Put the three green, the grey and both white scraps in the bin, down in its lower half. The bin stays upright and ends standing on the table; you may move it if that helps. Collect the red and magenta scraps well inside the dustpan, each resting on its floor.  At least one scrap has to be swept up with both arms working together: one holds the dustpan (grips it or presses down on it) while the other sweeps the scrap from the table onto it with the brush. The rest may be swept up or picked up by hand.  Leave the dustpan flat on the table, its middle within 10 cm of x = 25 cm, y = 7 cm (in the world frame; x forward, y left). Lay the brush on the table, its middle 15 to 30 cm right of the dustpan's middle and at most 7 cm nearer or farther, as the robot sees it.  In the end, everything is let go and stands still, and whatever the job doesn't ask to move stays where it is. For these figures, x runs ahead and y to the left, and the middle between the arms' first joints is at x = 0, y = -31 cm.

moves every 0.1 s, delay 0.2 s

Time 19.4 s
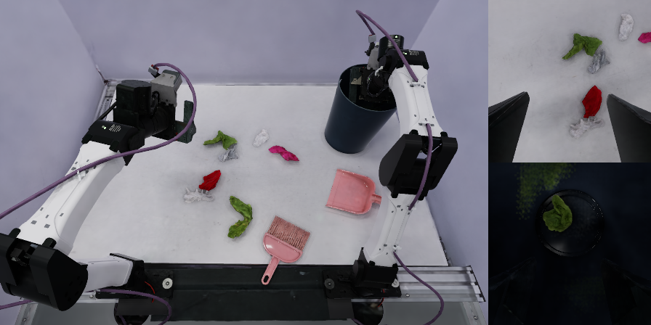C560 R594664403506584553599500490073 L458652371533557575594492465086

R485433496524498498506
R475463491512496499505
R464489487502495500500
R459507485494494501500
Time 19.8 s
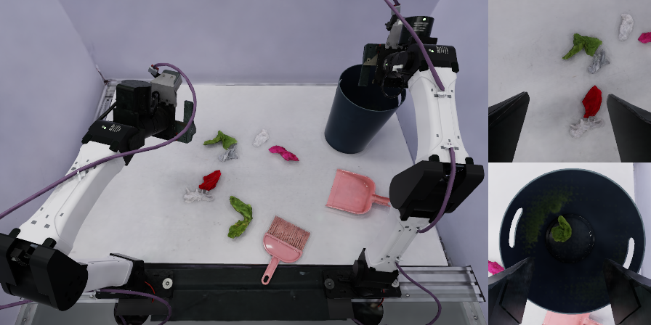C560 R592637399507566575600500491078 L458652371533557575594492465086

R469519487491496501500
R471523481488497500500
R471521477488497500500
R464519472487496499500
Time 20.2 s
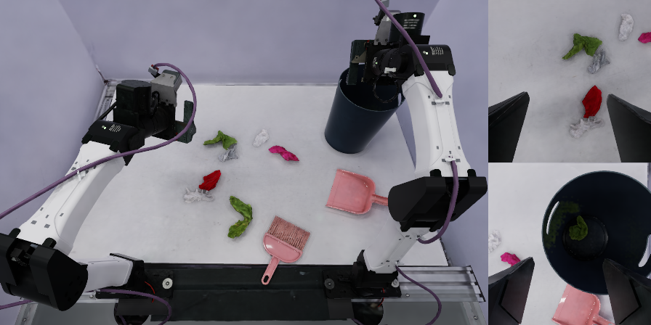C560 R580635395501567574600501498078 L458652371533557575594492465086

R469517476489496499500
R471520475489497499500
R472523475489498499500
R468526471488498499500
